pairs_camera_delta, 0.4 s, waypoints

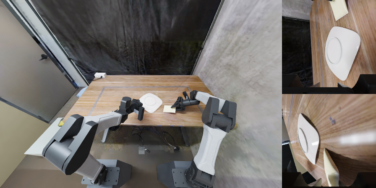R 286 131 704, -71 26 65, 60 71 38, 35. L -26 72 679, 65 -16 74, -14 93 33, 40. Camera 650, -2 -69 -72

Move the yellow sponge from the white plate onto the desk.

R: position x=+47 y=+15 z=-5 rotation rx=-0.4 ry=-1.3 rz=+1.1 grip=+1 | L: position x=+0 y=+0 z=+0 rotation rx=-0.1 ry=+0.0 rz=+0.0 grip=+1
